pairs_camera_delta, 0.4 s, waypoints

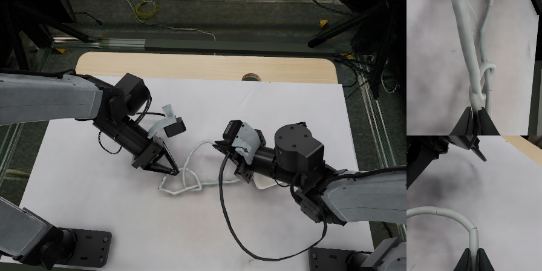R 37 24 530, -80 -25 55, 45 -85 26, 6. L -68 76 528, 70 63 35, 20 30 -93, 6. Camera 558, -3 -38 -93

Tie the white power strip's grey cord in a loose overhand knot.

R: position x=+0 y=+6 z=+3 rotation rx=-1.0 ry=+0.3 rz=-1.2 grip=-6 | L: position x=+4 y=-4 z=-3 rotation rx=+0.2 ry=+1.5 rz=-0.8 grip=-6
